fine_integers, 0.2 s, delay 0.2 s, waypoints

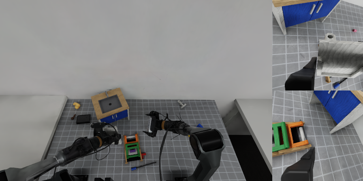R 328 -86 137, 37 71 -61, 92 -17 35, 98. L 217 105 197, 48 -38 -79, -14 -92 36, 84. Camera -78 -27 965, 63 1 -78, 1 -100 0
32828,-8610,13726,-18485,-18130,-12197,9814,21660,10546,19687,26455,-580,7266,8386

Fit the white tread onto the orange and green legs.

32806,-8572,13666,-18373,-18311,-12249,9924,22180,10679,17880,26903,2625,5390,4266
